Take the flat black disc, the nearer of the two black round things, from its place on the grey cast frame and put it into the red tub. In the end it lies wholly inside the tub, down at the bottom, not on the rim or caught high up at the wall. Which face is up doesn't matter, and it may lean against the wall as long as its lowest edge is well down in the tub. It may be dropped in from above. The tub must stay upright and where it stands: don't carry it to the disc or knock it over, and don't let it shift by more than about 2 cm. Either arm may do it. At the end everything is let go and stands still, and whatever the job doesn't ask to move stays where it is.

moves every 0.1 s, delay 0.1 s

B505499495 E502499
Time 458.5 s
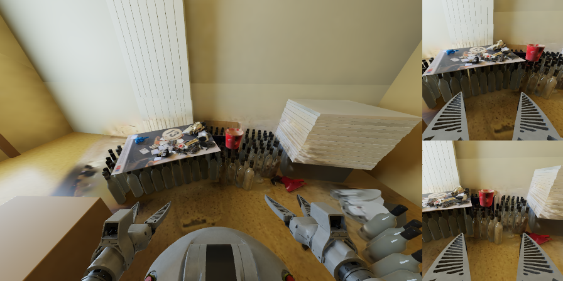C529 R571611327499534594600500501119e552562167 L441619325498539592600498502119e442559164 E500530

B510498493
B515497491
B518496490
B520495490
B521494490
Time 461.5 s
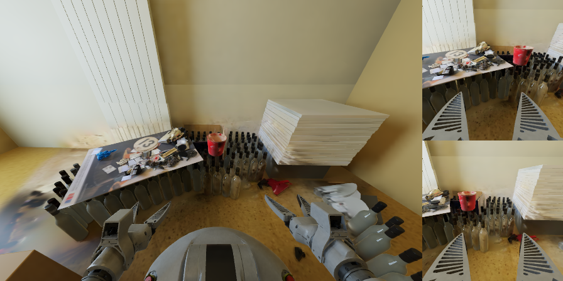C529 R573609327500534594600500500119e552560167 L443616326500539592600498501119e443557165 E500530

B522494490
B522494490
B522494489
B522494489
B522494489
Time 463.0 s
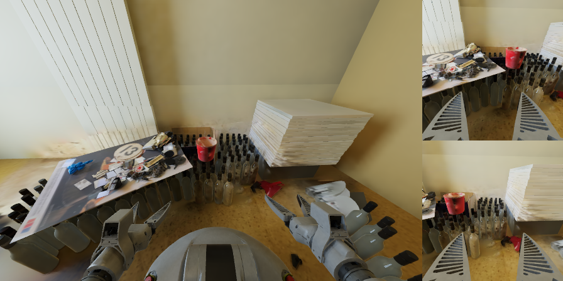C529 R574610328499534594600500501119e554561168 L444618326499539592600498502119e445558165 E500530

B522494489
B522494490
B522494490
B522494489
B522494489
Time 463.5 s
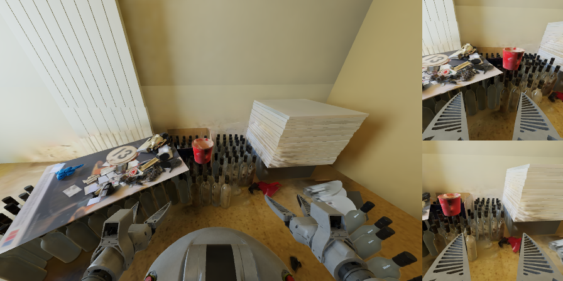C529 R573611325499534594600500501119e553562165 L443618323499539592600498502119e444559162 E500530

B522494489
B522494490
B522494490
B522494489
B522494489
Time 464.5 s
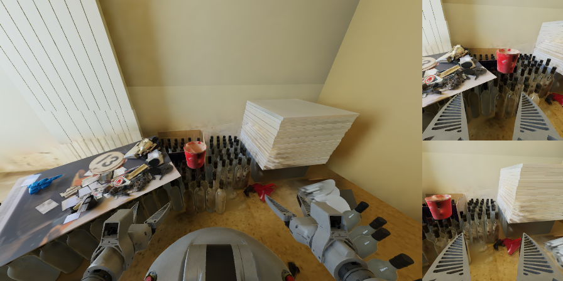C529 R570611324500534594600500500119e548563164 L440619323500539592600498501119e439560162 E500530

B513497496
B508497498
B505498499
hold
hold
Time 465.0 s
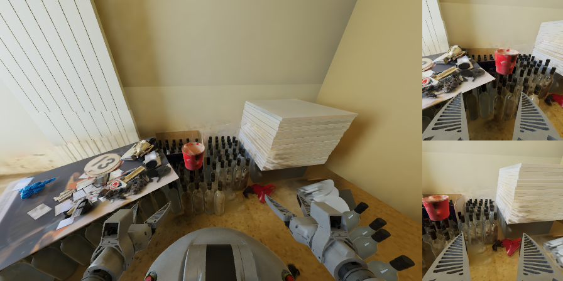C529 R571609329500534594600500500119e550560169 L441617328499539592600498501119e440559167 E500530

hold
L494500514499505499472
L489501527498509498472
L491497534499510497489
L491496536497510498500
L490498536495510498500
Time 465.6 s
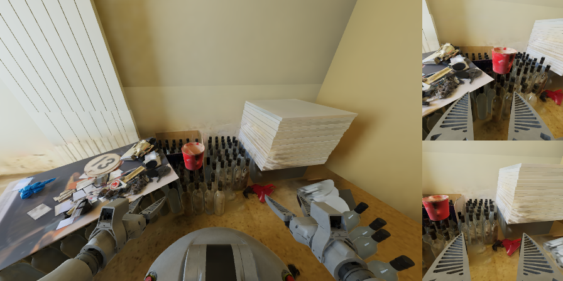C529 R571609329500534594600500500119e550560169 L436618336510542590599496491090e432571176 E500530

L492496535496509499500
L490497535495508500500
L489498536494508500500e450520563
L489497533494507501500e454509557
L487498532493506503500
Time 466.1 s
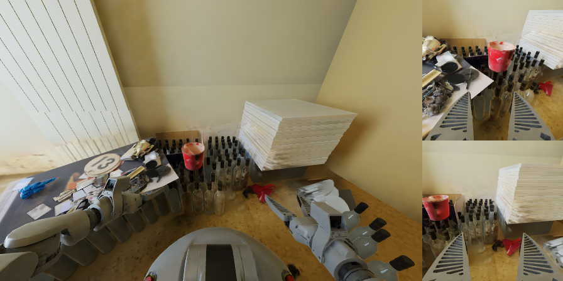C529 R571609329500534594600500500119e550560169 L430619352524552582597492477090e412586202 E500530

L486499534491506503500
L488497530492505502500
L485497530492504504500
L484500532490504505500e459460558
L485497528492502505500e464456545
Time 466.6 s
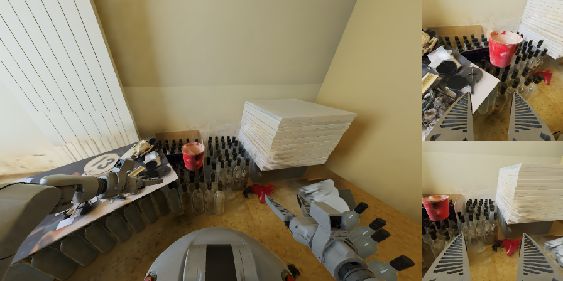C529 R571609329500534594600500500119e550560169 L425622366529565570595491469090e394582230 E500530

L475498528492500508500
L478502530489500508500
L478496525492499507500e483451542
L472491528494497509500
L476499530491496509500
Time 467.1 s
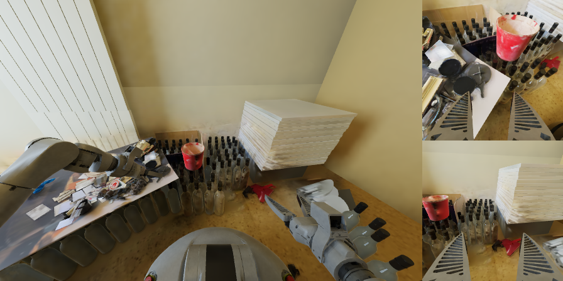C529 R571609329500534594600500500119e550560169 L418626377522580556595495469090e381559254 E500530

L477488527495496507500e498458538
L475481529498494507500e502463533
L479493524495494507500
L480486528496494506500
L489483522499497503500
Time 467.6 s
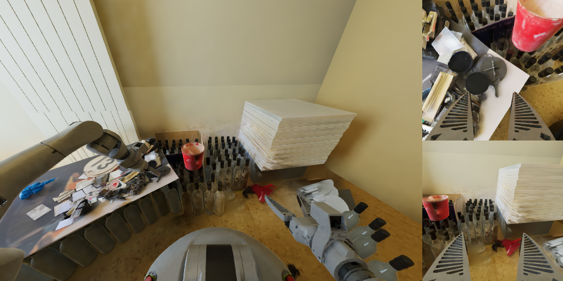C529 R571609329500534594600500500119e550560169 L409631384508590543597503477090e382543274 E500530

L491485518500496502500
L491497510498496503500
L493497510498496502500
L495496509498497502500
L496496507499497501500
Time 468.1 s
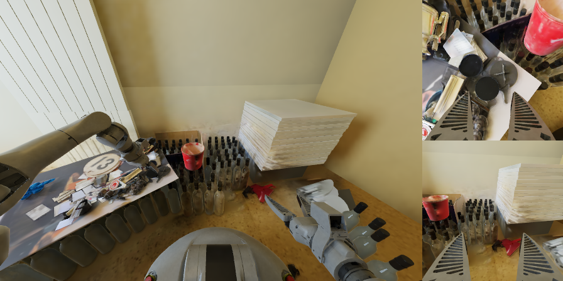C529 R571609329500534594600500500119e550560169 L404630390500592539598507483090e385537284 E500530

L497495507499498501500
L497499504498498501500
L498496506499498501500
L497498505499498501500
L499499503e502488506
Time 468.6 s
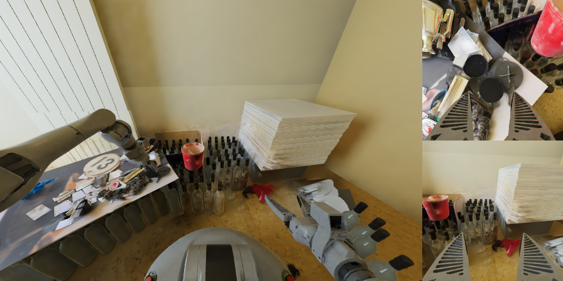C529 R571609329500534594600500500119e550560169 L402631392497593537599509487090e387535289 E500530

L500498501e501489503
L499490507
L502495503
L502498501
L502498501
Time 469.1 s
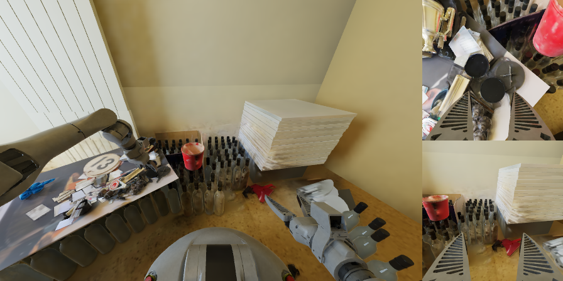C529 R571609329500534594600500500119e550560169 L401631392496593536599509488090e388532290 E500530

L502498501
hold
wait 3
L499511503
L499520504
L498524502
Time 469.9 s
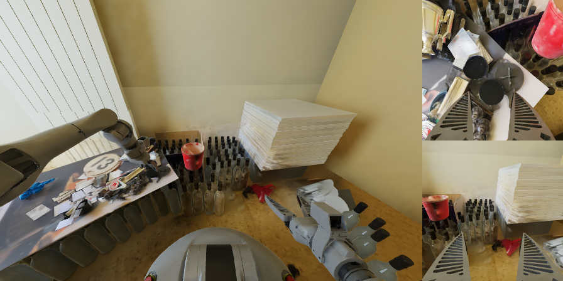C529 R571609329500534594600500500119e550560169 L402632394497593537599509488090e388532290 E500530

L498516501
L498514502e503495505
L498514503e503493506
L498502509
L498503507
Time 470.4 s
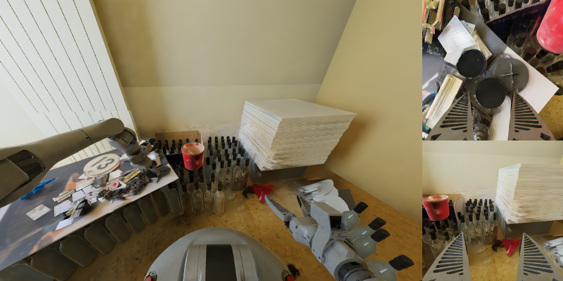C529 R571609329500534594600500500119e550560169 L402640394496593536599509487090e389533293 E500530

L497507503
L498507502
L498507501
L498508501e503494505
L497509501e503494505
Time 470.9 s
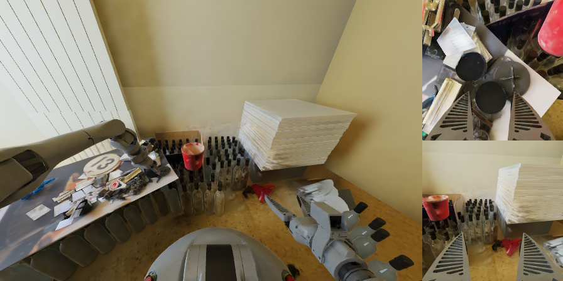C529 R571609329500534594600500500119e550560169 L402643396496593536599509487090e390533294 E500530

L498496507
L498498503
L498501500
L498502500
L498502500
hold
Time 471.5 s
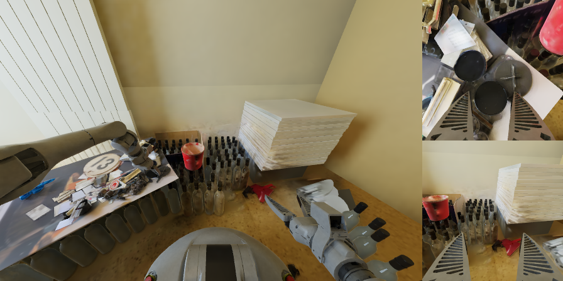C529 R571609329500534594600500500119e550560169 L401644397497593536599508488090e391531295 E500530

hold
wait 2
L500500500500500500495
L500500500500500500495
L500500500500500500490
L500500500500500500490
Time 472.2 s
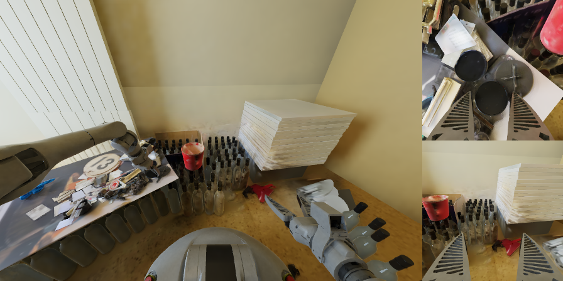C529 R571609329500534594600500500119e550560169 L401644397496593536599509488083e391531295 E500530

L500500500500500500490
L500500500500500500490
L500500500500500500490
L500500500500500500490
L500500500500500500495
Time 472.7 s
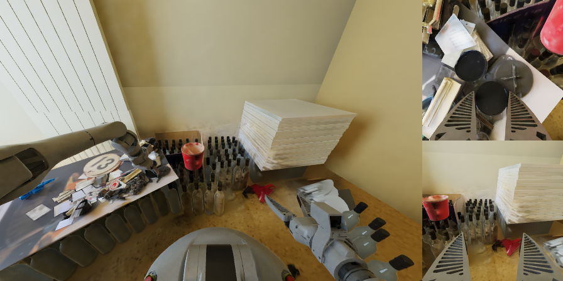C529 R571609329500534594600500500119e550560169 L401644397496593536599509488071e391531295 E500530

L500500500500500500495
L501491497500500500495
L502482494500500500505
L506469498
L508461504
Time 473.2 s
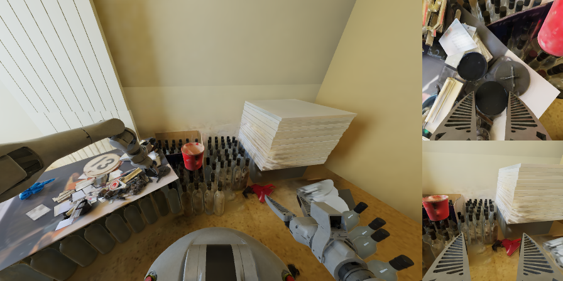C529 R571609329500534594600500500119e550560169 L402639396496593536599509488071e390530294 E500530

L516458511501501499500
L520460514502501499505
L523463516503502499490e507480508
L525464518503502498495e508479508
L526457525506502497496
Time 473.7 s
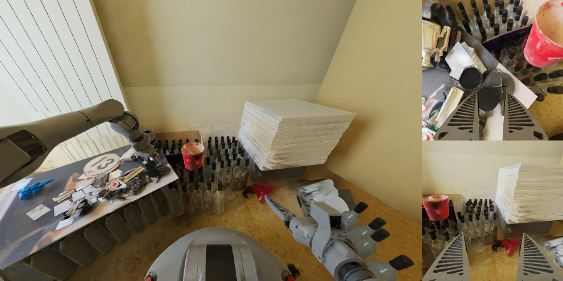C529 R571609329500534594600500500119e550560169 L410621401498592538599508486056e392523296 E500530

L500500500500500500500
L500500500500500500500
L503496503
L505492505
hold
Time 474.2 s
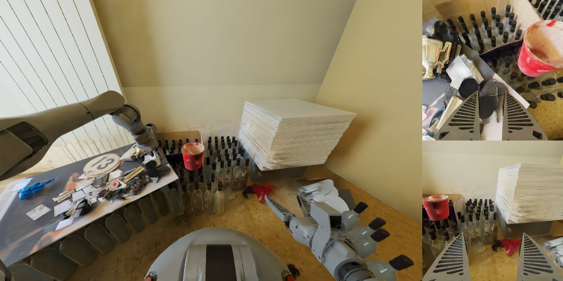C529 R571609329500534594600500500119e550560169 L413615405499591542599507486054e393520297 E500530

hold
hold
L493504488499500500537
L485509476498499501537
L485509480498499501520
L488515485498499501500
